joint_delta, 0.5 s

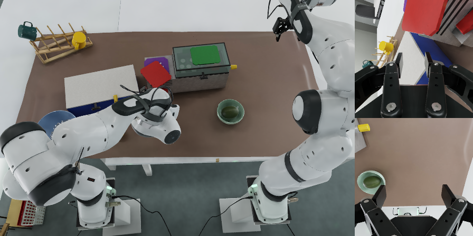R joints 3 1 -9 -89 -2 84 -3, 528 -454 353, -11 -3 -99, -1 -100 3, 87. L joints -20 -17 -40 -150 75 123 -63, 408 156 166, 85 35 -40, -21 -47 -86, 36. Camera -230 27 1163, 44 -1 -90, -2 -100 0

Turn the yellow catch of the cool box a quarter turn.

R500500500500500500500501 L456410638505230551643499
